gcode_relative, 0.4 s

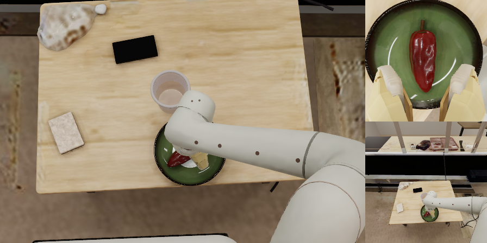R 419 -65 73, -1 0 -100, -87 -49 1, 101. Camera 162 -34 1355, 25 -1 -97, -4 -100 0

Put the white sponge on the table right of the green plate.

G91 G1 X0.2 Y1.3 Z3.4 A0.0 B0.0 C0.0 S102.5
